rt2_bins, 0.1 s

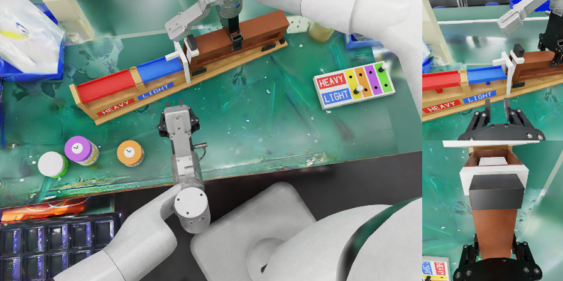R 555 -159 109, -2 -8 -100, 99 -14 -1, 48. L 453 55 157, 87 -32 -37, -35 -94 -1, 23. Camera 192 124 948, 19 -12 -97, -53 -85 0

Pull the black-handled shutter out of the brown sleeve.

0 128 128 126 128 128 128 158 128 128 128 128 128 128 176
